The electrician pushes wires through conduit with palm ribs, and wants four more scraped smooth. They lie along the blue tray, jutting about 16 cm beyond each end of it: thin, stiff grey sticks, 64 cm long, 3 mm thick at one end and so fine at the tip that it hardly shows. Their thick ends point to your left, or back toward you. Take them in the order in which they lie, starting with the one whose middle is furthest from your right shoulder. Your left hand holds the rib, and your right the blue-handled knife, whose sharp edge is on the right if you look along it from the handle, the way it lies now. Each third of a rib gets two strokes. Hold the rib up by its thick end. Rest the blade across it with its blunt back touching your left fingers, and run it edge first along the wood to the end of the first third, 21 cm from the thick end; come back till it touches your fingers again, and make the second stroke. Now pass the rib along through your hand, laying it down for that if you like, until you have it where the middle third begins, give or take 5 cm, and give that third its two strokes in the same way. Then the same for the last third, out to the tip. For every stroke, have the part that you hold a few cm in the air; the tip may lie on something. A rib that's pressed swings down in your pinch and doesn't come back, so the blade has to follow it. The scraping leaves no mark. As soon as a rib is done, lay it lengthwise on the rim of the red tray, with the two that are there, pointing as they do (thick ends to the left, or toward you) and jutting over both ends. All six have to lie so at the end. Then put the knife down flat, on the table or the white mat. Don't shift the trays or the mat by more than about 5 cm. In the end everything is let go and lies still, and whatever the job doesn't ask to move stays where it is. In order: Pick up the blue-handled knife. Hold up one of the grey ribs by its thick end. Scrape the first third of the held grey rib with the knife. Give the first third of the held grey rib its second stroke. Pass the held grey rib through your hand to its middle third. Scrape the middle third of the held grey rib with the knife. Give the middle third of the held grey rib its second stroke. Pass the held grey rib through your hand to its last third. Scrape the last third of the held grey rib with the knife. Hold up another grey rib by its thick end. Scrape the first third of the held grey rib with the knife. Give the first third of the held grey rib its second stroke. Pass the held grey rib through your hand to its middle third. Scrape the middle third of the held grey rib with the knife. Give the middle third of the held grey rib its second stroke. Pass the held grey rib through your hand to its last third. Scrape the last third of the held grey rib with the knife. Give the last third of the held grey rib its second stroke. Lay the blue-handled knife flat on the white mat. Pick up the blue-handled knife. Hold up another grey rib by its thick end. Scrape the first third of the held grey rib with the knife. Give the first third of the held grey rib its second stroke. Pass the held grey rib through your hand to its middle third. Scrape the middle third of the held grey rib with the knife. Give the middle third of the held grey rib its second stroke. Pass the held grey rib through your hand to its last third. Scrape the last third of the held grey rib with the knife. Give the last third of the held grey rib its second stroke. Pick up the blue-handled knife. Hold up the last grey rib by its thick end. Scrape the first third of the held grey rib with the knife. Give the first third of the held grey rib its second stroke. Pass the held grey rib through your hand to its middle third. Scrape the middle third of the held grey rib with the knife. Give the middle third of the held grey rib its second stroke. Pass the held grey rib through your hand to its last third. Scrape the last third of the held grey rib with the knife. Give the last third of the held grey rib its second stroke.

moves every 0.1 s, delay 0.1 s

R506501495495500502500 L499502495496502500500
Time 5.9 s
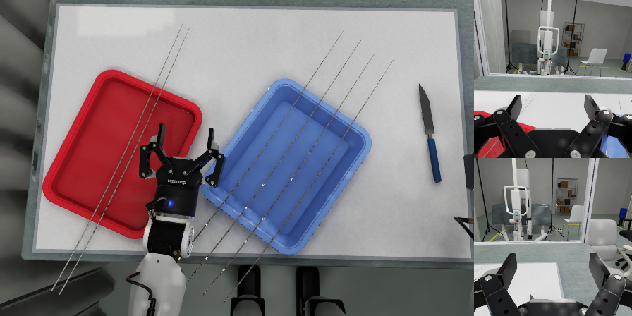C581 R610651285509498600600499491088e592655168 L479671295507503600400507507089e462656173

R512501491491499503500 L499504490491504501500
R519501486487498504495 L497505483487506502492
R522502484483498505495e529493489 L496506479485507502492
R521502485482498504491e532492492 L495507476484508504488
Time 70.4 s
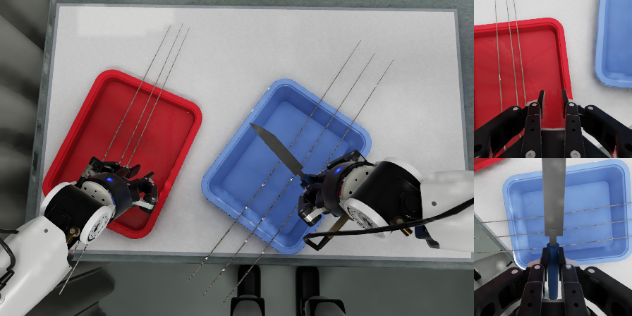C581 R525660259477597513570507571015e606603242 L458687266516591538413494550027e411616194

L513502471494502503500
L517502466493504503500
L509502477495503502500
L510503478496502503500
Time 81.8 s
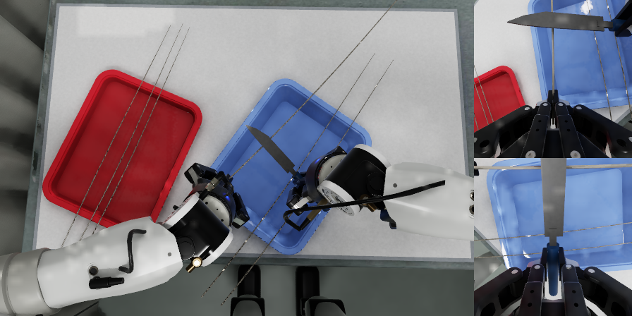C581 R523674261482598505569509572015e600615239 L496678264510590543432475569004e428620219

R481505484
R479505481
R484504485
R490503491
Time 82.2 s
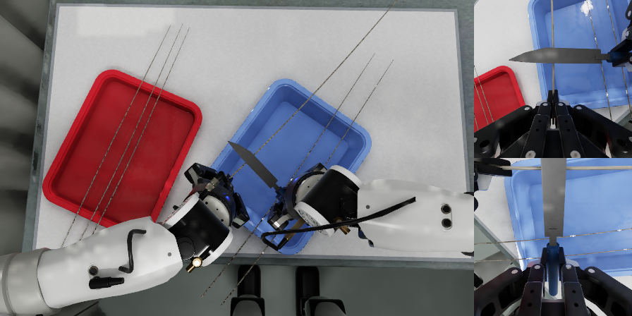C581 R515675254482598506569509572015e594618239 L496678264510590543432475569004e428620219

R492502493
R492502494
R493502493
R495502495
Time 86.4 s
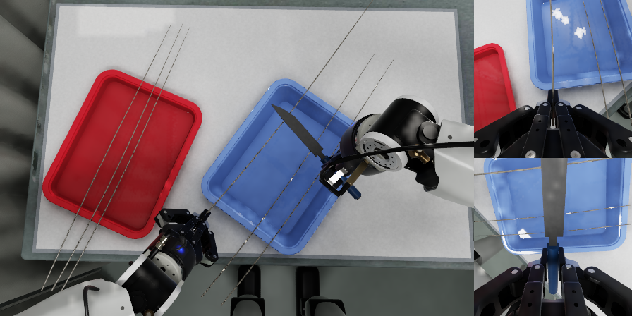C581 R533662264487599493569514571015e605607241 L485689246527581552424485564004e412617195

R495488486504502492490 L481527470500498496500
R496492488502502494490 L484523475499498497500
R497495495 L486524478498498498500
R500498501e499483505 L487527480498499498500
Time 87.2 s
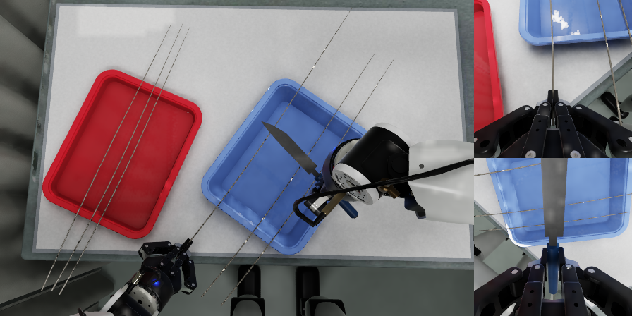C581 R531659259495600496571506570015e601597245 L476705234530580553421490561004e410617186

Re501491502 L500507497498500500514
Re500491502 L500503497499500500511
R501499502 L500501498499500500507
L500501498
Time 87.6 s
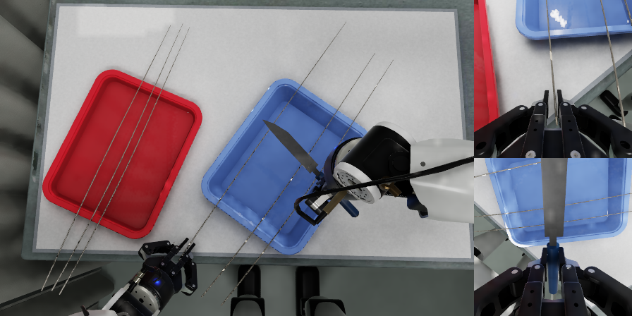C581 R531658260495600496571506570015e602596245 L476708233530580551421490561014e411618186

L500501498
hold
L503490503498500501500
L507479508497499502500
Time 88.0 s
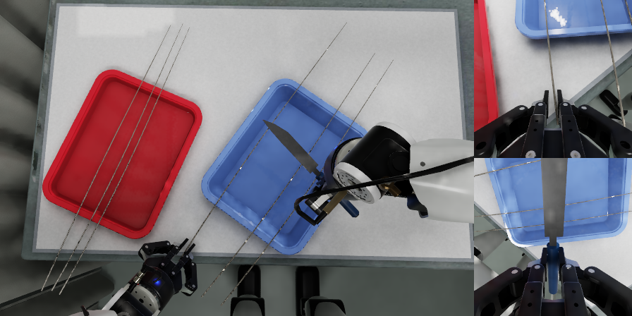C581 R531659260495600496571506570015e602596245 L477707233530581550421491561014e411618186

L513478520496499503508e504503510
L518483527494499505508e510512517
Re500492502 L521485528495499504506
Re500491502 L523488530495499503500
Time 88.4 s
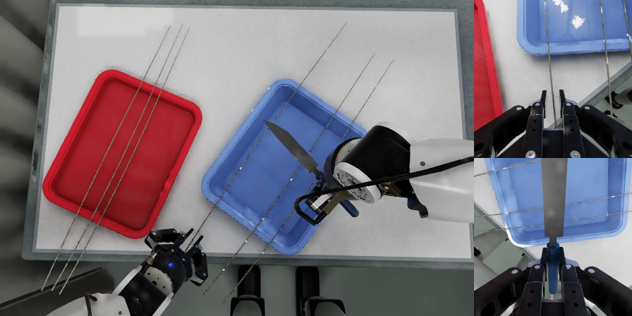C581 R531659260495600495571507570015e602595245 L482700240523588542421491561022e415621193

L523492531494498504500
L523493532495498504500
L524495532494499504500
L524497532493499504500
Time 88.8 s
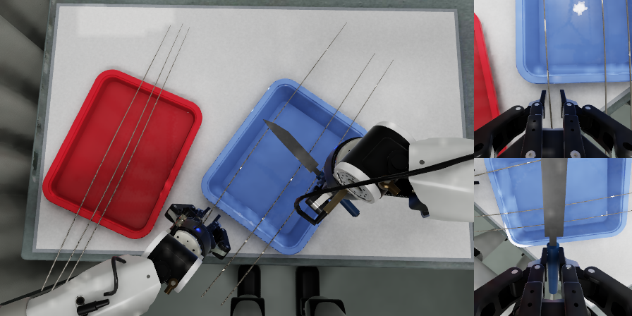C581 R531659260495600496571506570015e601594246 L490699250515593532420492560022e424627205

L524496532494499504500
L523498530494499504500
L521500526495499503500
L518500521496499503500
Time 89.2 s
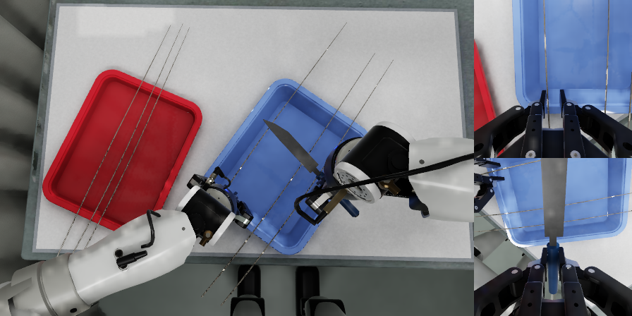C581 R531659260495600496571506570015e601593246 L497699259509597524420493559022e434629216

Re500494501 L513500516496499503500
Re500493501 L510500512497500501500
L508501510498500501500
L506502508498499501500
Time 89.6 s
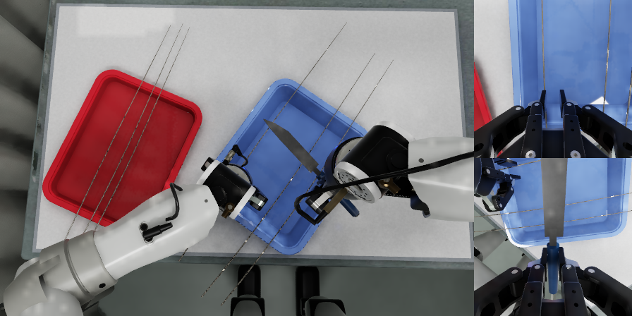C581 R531658260495600496571506570015e601592246 L502700265506598519419493559022e442630223

L506502507498500501500
L505502506
L505501506498500501500
L504502505
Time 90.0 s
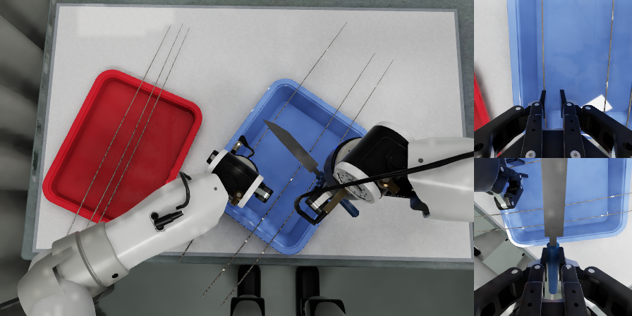C581 R531659260495600496571506570015e601592246 L504700268504598517419493558022e446630225

L504502506499500501500
L503501504
L502500502
hold
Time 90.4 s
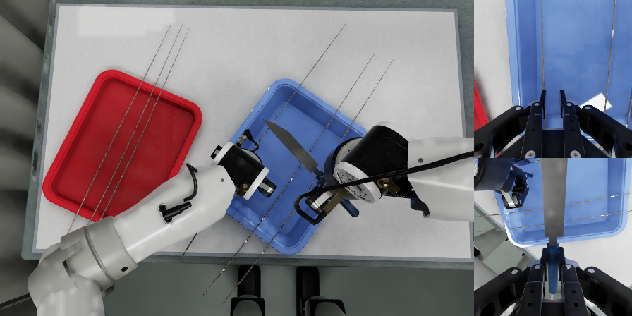C581 R531659260495600496571506570015e601592246 L505701269503599516419493558022e449630227

hold
hold
L495504503
L490508507
R500500500499499499490 L490513507
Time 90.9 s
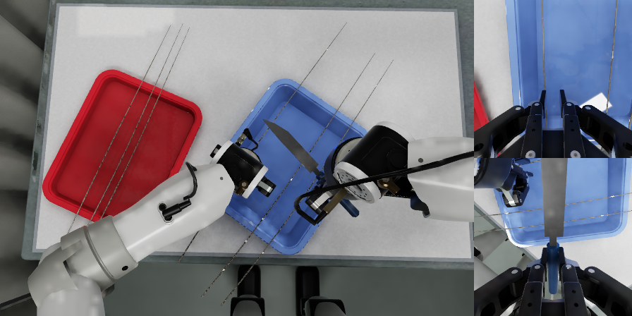C581 R531659260495600496571506570015e601592246 L504702270503599515420494559022e449630227

L493516504
R501500500499500499490 L497514500499499500496
L500511499
R501500500499500498490 L500506500500500500478
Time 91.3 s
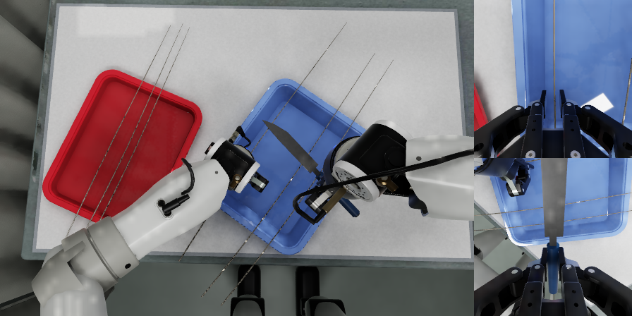C581 R531659260496600495571506570015e601591246 L502707272503599515419493558021e450631226

L501503499500500500480
L500487498501501500491
L500472497502501499500
L498465496505503497500
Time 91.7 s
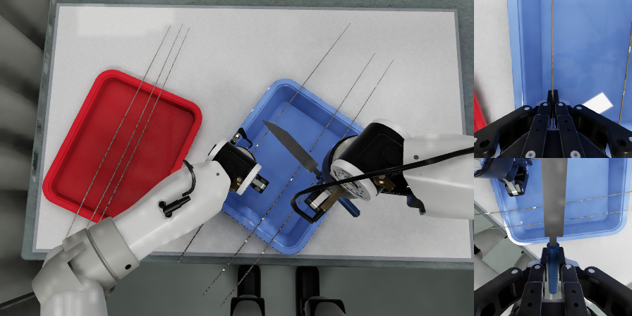C581 R531659260497600494571506570015e600591246 L503705271503599515420494559004e449630226

L498464493507505496500
Re498494501 L497466490508505496497
Re498494501 L498467487510507494497
L498469484511509492497
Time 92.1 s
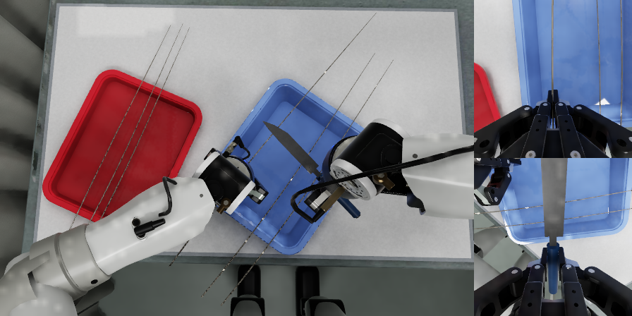C581 R532659260498600494571506570015e599590247 L504689267513596526425492566004e438626223

L497480487507506495497
R490508491 L496486490506504496497
R482516483 L499485490507505495497e484499483
R478521477 L497491492504503497497e489501487
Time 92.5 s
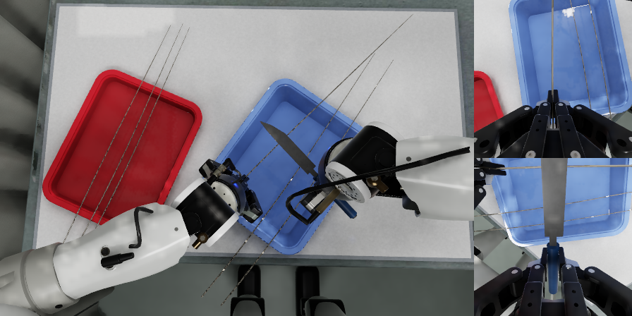C581 R529660258498600495572505570015e598591247 L504682263522591534430491571004e431624219

R480520479 L498498497
R483517482
R486514486
R491509492
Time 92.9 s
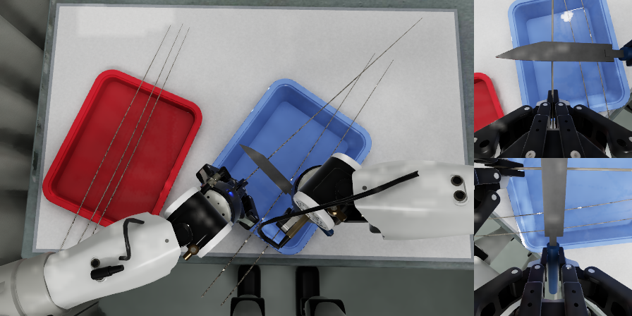C581 R521668250498600494571506570015e590597247 L503680262524590535431491572004e429624216

R494508493
R495509494
R495509494
R496507496
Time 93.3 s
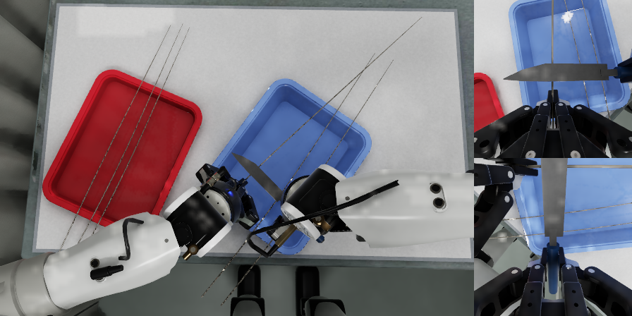C581 R518671248498600494571506570015e587600247 L503680262524590535431491572004e429624216

R496506496
R497506496
R497505496
R497505497
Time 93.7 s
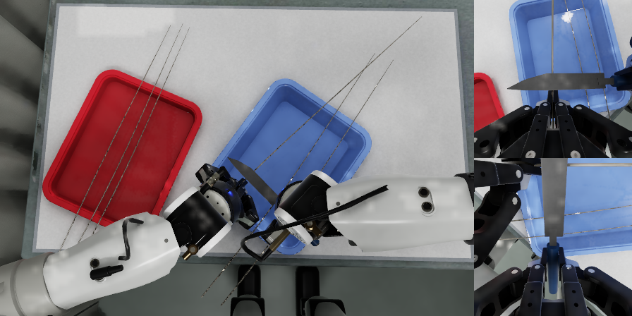C581 R517673247498600494571506570015e586602246 L503680262524590535431491572004e429624216

R498504498
R500503499
hold
hold
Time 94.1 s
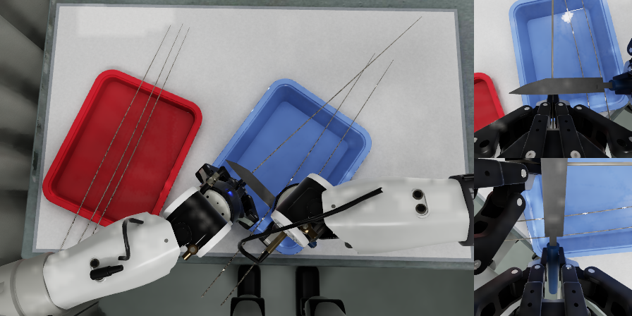C581 R516674246498600494571506570015e585602246 L503680262524590535431491572004e429624216

hold
hold
R500500500499500499490
R500499500498500498490
hold
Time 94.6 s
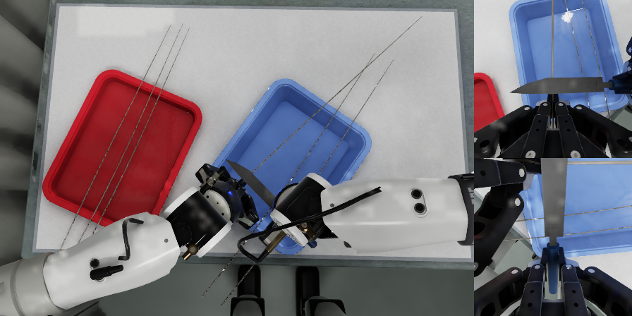C581 R516674246499600493571506570015e584602246 L503680262524590535431491572004e429624216

hold
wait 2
R500500500498500499490
R501500500498500498490
hold
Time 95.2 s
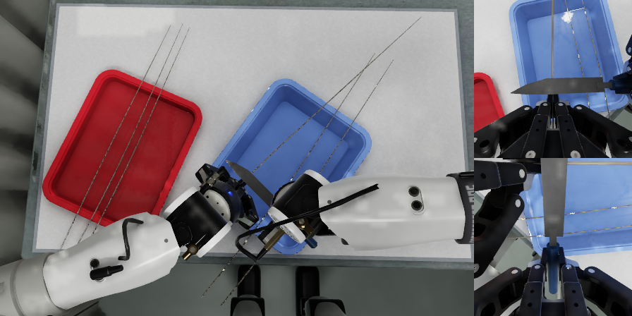C581 R516674246500600491571506570015e584602246 L503680262524590535431491571004e429624216

hold
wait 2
L502499501500500500509
L504498503
L503498503
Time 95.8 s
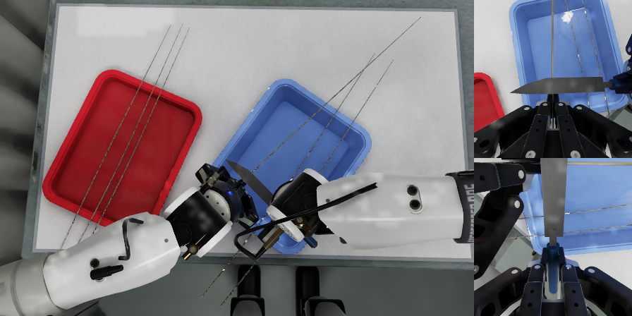C581 R516674246501600491571506570015e583602246 L503680262524590535431491572005e429624216

L502498501
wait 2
R499500499
R498501498
hold
